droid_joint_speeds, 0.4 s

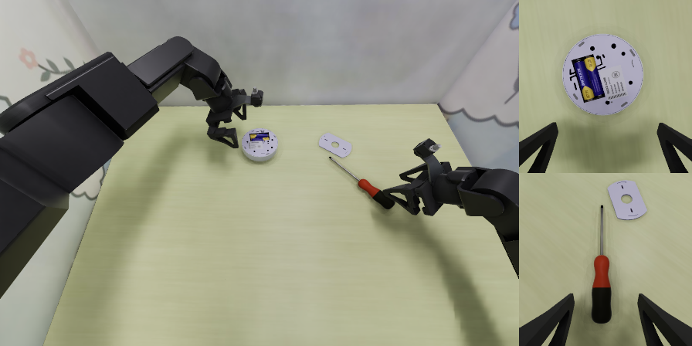R joints 7 35 -5 -101 -39 37 57, 462 -290 82, 48 41 -77, 64 -77 -1, 64. L joints 59 -14 -58 42 25 -76 -38, 629 83 79, -8 -36 -93, -98 17 2, 99. Torso joints 60. Base. Camera 218 27 556, 50 0 -86, 0 -100 0

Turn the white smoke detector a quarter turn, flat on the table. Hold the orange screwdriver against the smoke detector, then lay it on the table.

[0.02, 0.02, -0.02, -0.03, -0.02, 0.01, -0.01, 0.36, 0.07, -0.05, -0.10, 0.09, 0.14, 0.06, -0.02, 0.00, 0.000, 0.000, 0.000, 0.000]
